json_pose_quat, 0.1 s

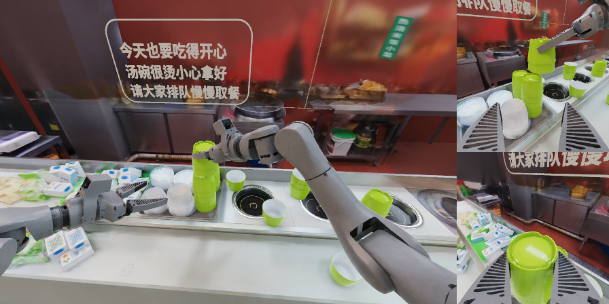R 670 108 342, 67 55 -51, 63 -78 -2, 89. L 528 279 266, 71 -59 -38, -64 -77 0, 119. Base. Camera 59 23 734, 84 -1 -54, -1 -100 0
{"right": {"position": [0.670, 0.108, 0.342], "rotation": [0.173, -0.820, -0.284, -0.466], "gripper": 0.089}, "left": {"position": [0.528, 0.279, 0.266], "rotation": [0.190, 0.781, -0.283, 0.523], "gripper": 0.119}, "base": [0.000, 0.000, 0.000]}

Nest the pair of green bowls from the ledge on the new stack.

{"right": {"position": [0.693, 0.124, 0.324], "rotation": [0.171, -0.819, -0.284, -0.468], "gripper": 0.075}, "left": {"gripper": 0.120}}
